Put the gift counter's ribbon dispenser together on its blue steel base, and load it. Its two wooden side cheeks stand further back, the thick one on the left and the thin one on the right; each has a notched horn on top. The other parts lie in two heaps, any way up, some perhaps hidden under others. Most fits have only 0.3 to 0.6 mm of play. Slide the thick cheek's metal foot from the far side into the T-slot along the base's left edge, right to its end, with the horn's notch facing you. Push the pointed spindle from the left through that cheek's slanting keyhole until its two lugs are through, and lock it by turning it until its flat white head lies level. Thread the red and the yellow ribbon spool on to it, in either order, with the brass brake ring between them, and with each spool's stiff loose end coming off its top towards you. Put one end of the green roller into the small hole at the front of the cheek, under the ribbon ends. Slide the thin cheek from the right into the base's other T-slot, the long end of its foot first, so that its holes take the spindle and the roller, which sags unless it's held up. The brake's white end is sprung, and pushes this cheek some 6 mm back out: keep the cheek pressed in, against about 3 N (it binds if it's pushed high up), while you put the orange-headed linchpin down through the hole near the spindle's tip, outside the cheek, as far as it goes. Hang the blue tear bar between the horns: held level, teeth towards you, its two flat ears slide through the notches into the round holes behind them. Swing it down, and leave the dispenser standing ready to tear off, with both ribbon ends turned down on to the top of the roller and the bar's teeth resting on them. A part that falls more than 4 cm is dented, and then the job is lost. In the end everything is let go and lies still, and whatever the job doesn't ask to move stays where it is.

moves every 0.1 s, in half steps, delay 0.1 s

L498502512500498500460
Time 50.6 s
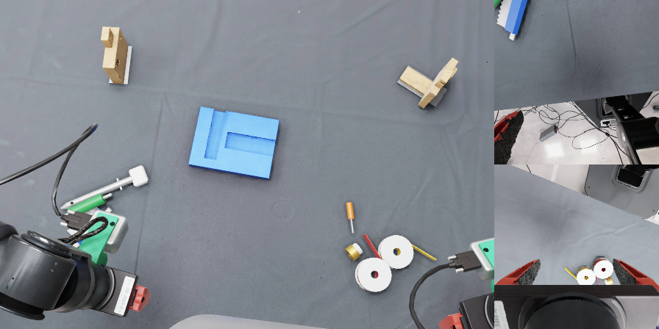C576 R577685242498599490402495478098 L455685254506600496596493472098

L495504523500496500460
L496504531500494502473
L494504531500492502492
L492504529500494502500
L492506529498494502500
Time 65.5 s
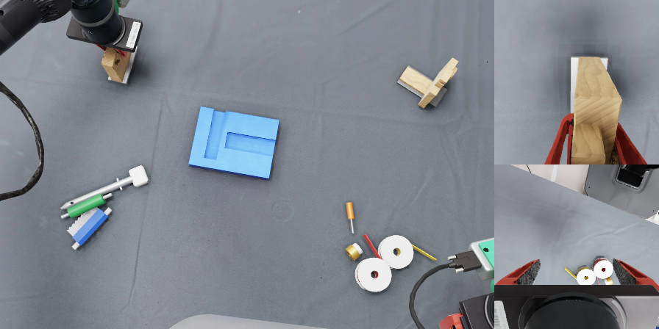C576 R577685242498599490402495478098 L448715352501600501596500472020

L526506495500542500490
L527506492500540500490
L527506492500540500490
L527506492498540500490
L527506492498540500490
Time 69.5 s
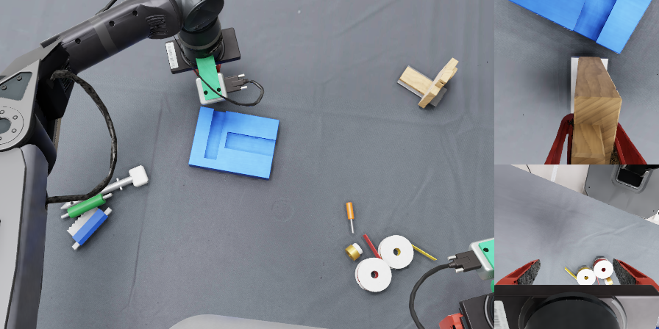C576 R577685242498599490402495478098 L486715344501600500402501481020

L514508496500518502490
L514508496500516502490
L513508494498516500490
L513506494498516500490
L509506495500512500490
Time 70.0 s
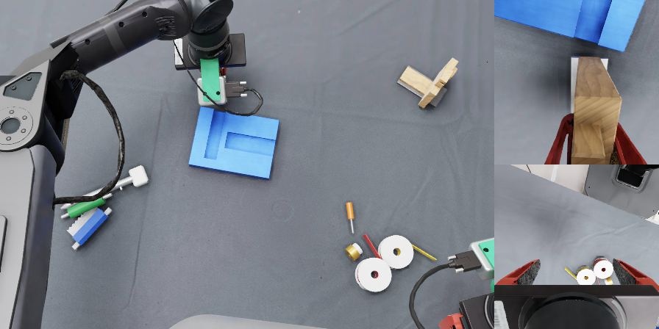C576 R577685242498599490402495478098 L488715344501600500400501496020

L511506494500512500490
L510506497500512500490
L510506497500508500490
L511506494500508500490
L509506495500510500490
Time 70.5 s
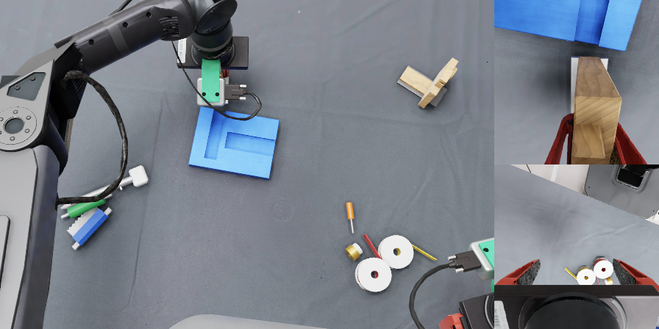C576 R577685242498599490402495478098 L490715343501600500400501504020

L510508497500512500490
L510508497500510500490
L511506494498510500490
L510506497500510500490
L510506497500510500490
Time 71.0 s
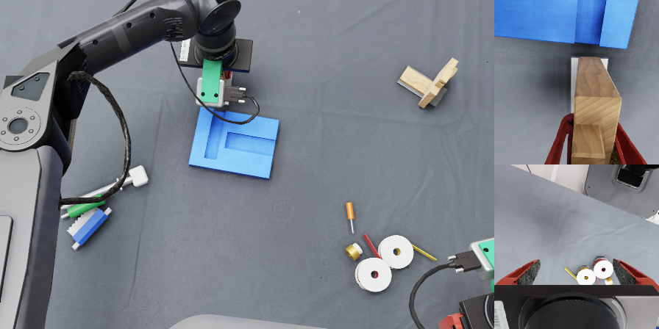C576 R577685242498599490402495478098 L491715343501600500401501513020

L509506495500510500490
L512506496500510500490
L510506497500508500490
L507506495
L504506497
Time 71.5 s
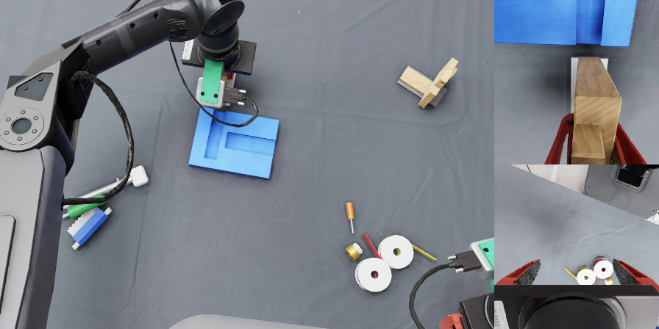C576 R577685242498599490402495478098 L492715343501600500402501519020

L504506497
L502506498
L504506497
L504504497
hold
hold
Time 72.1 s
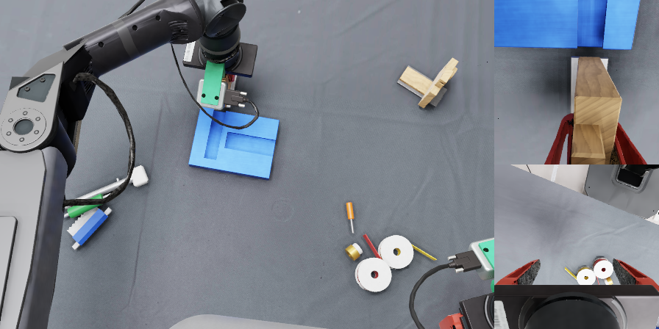C576 R577685242498599490402495478098 L492716342501600500402501520020

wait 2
L496500499
L493500495
L491502491
L491502491
L487502496
L489500495
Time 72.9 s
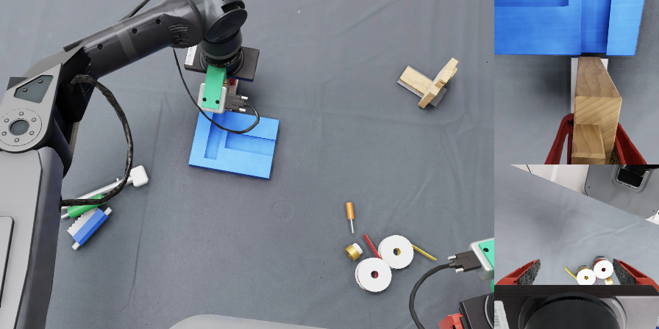C576 R577685242498599490402495478098 L493716341501600500402501521020

L493500493
L493500491
L491500493
L493502491
L493502491
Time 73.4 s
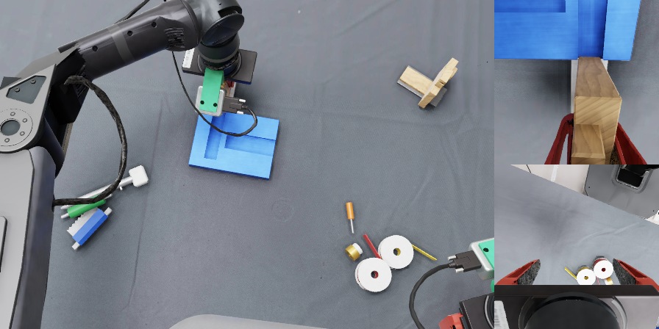C576 R577685242498599490402495478098 L492716340501600501402501521020

L495500491
L495500493
L495500495
L495500495
L495500493
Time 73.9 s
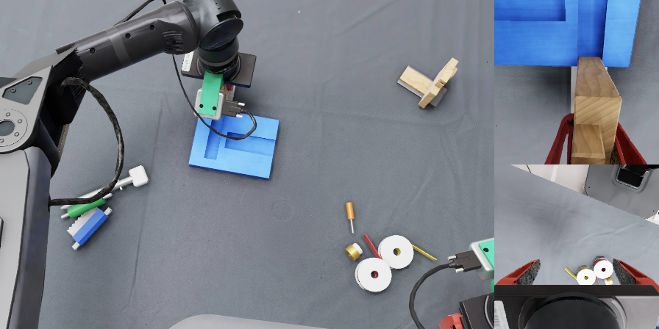C576 R577685242498599490402495478098 L492716338501600501402501521020

L495500493
L495502493
L495500493
L495500493
L495500493
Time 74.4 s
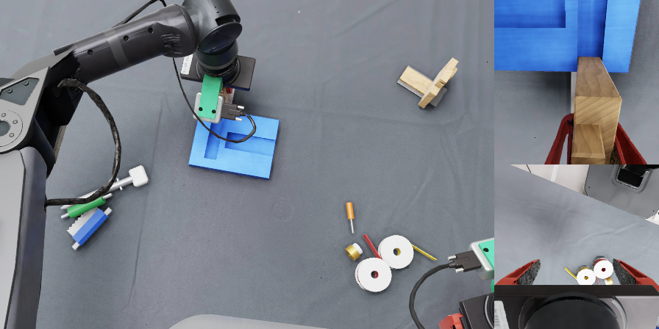C576 R577685242498599490402495478098 L492716337501600501402501521020

L497500494
L497500496
L497500496
L497500496
L498500498
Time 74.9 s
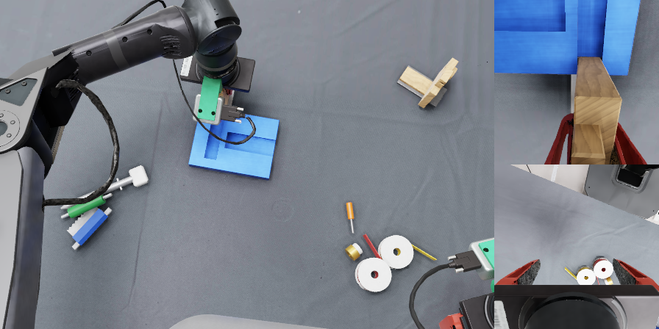C576 R577685242498599490402495478098 L491716336501600501402501521020

hold
hold
L498500500500498500540
L498500500498498500540
L498500500498500500540
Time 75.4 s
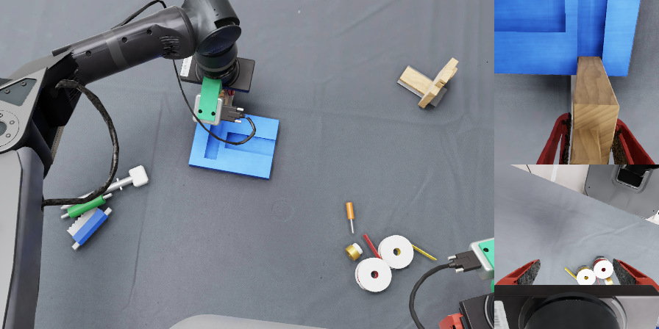C576 R577685242498599490402495478098 L491716336501600500402501520037

L500500500500500500540
L500500500500500500536
L500500500500500500521
L500500500500500500506
hold
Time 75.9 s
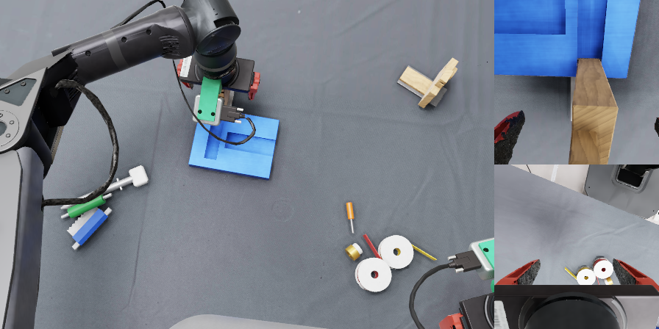C576 R577685242498599490402495478098 L491716336501600500402501520097

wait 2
L500488500502498498500
L500476502503498496500
L497468504503498494500
L495466505503496492500
L495466505503496492500
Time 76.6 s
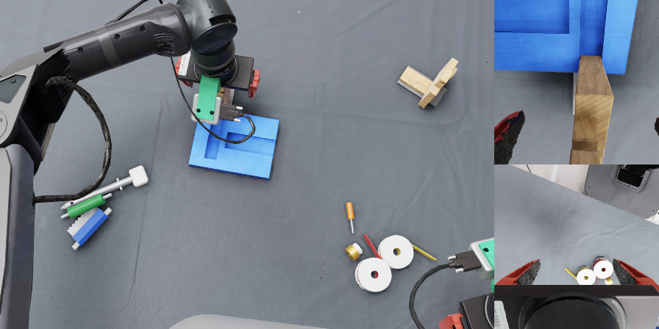C576 R577685242498599490402495478098 L491712336503600501402503519097

L495466505503498492500
L497476504
L495488505497484494500
L494494503491470491500
L494496503486466488500
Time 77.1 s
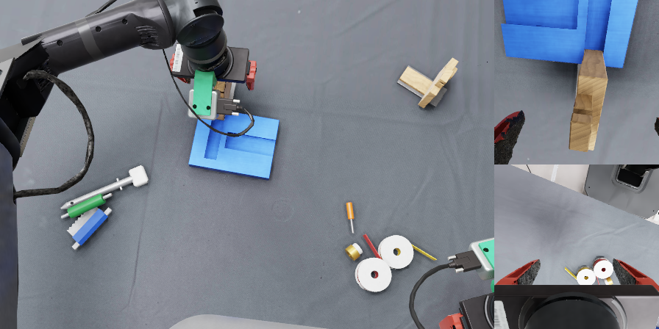C576 R577685242498599490402495478098 L491707335509600500401509512097

L489496508488466487500
L489498508488464489500
L488498504487464490500
L490500503486466488500
L488500504486466488500
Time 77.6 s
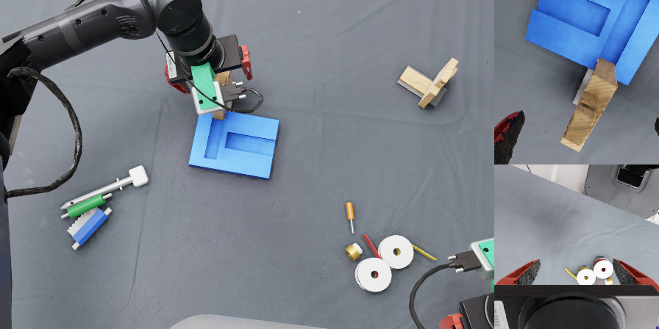C576 R577685242498599490402495478098 L490706335520598493404519481097

L486502504487464490500
L486502504485464490500
L488502502485466490500
L488504502485466490500
L488506502483466490500
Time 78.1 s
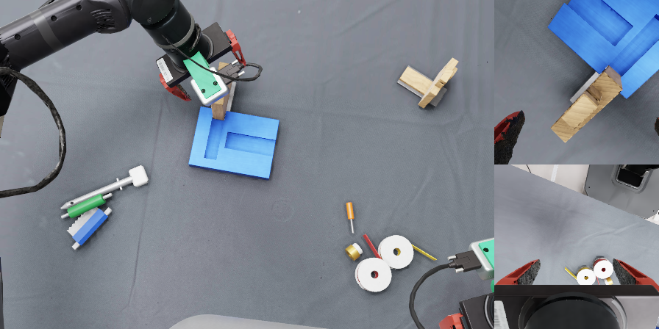C576 R577685242498599490402495478098 L489705336532594488416523451097

L486506502483466490500
L488508502483466490500
L488508502483466490500
L488508502481466491500
L488508500481466491500
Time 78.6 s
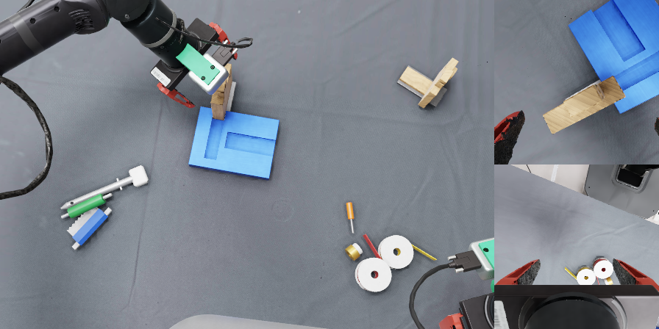C576 R577685242498599490402495478098 L488705336544589485436520426097

L490508501481466492500
L490508501481468492500
L488512502481468491500
L486516500479466493500
L490526499481472494500
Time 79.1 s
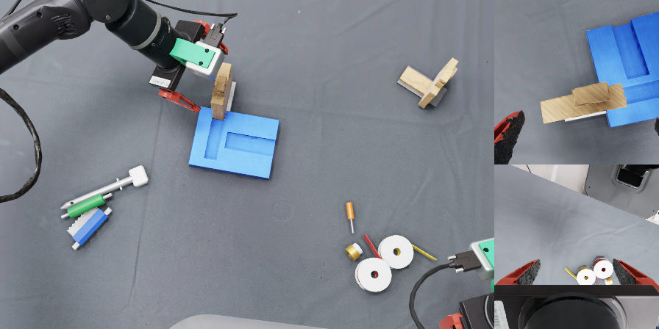C576 R577685242498599490402495478098 L487706336555582484460509409097

L498532498483478496500
L503538496484480498500
L505528495490486499500
L515526492494494499500
L517528494
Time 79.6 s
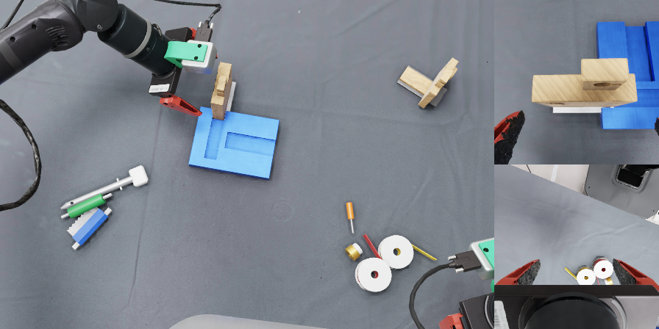C576 R577685242498599490402495478098 L485712336559579485477499403097

L519532493498498498500
L521532493498496498500
L515526494
L515524492
L517526490
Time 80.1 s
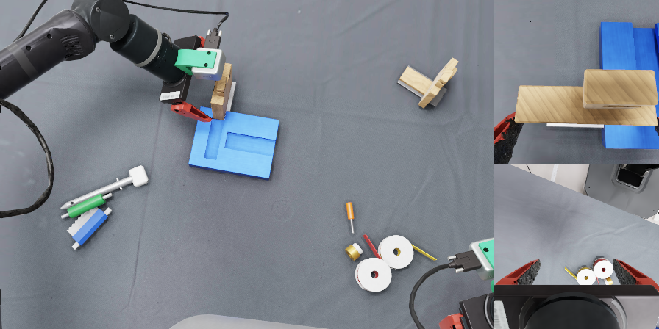C576 R577685242498599490402495478098 L489717335560579485479497402097

L520530487
L520526487
L509518481
L497510474
L490504467
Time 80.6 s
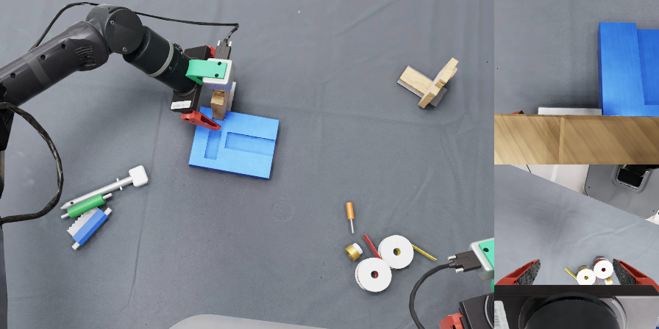C576 R577685242498599490402495478098 L493721332560579485478498402097

L483506476
L484506474
L488506469
L488506467
L486508472
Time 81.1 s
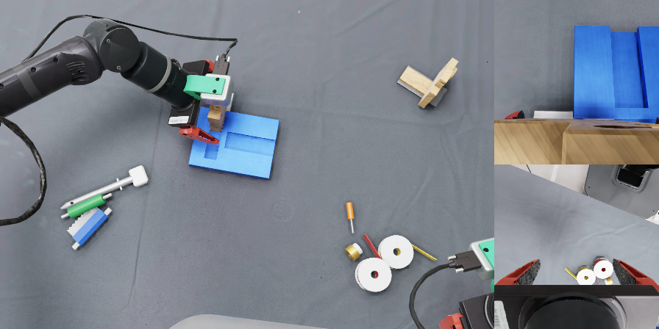C576 R577685242498599490402495478098 L491721326560578485478498402097

L488506473
L491506475
L491506477
L493506479
L493506481
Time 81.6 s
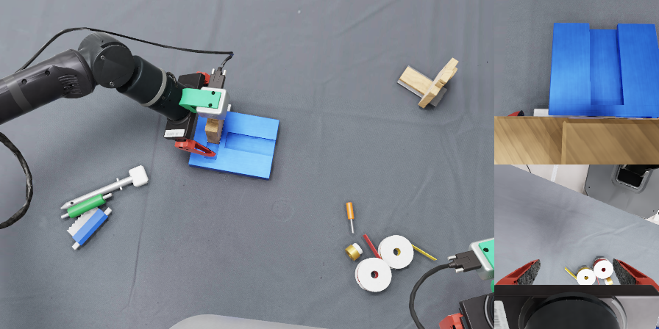C576 R577685242498599490402495478098 L490721321560579485478498402097

L493506481
L494506485
L496504486
L496504486
L496504484
